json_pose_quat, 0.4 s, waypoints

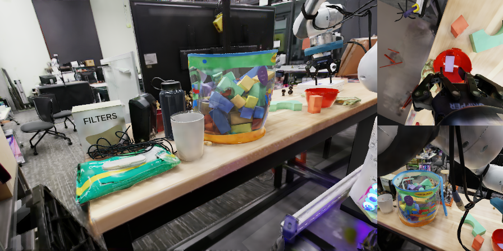R 371 -439 121, -17 -6 -98, 91 38 -18, 52. Camera -81 586 269, 83 -46 -33, -51 -86 -8
{"arm": {"position": [0.371, -0.439, 0.121], "rotation": [0.053, -0.554, -0.828, 0.074], "gripper": 0.052}}

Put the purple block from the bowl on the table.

{"arm": {"position": [0.372, -0.448, 0.032], "rotation": [0.035, -0.560, -0.826, 0.050]}}
